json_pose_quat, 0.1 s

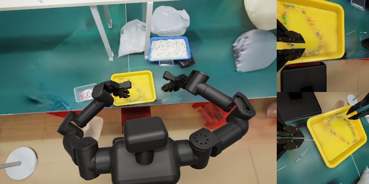R 422 -191 96, 10 45 -89, 92 -38 -9, 5. L 400 75 77, 0 -45 -89, -100 -2 1, 18. Camera 56 14 1231, 30 -2 -96, -7 -100 -1
{"right": {"position": [0.422, -0.191, 0.096], "rotation": [0.166, -0.814, -0.530, -0.170], "gripper": 0.005}, "left": {"position": [0.400, 0.075, 0.077], "rotation": [0.166, 0.695, -0.680, 0.161], "gripper": 0.018}}

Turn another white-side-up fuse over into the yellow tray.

{"right": {"position": [0.423, -0.164, 0.117], "rotation": [0.237, -0.775, -0.536, -0.239], "gripper": 0.002}, "left": {"position": [0.404, 0.078, 0.102], "rotation": [0.238, 0.676, -0.657, 0.235], "gripper": 0.019}}
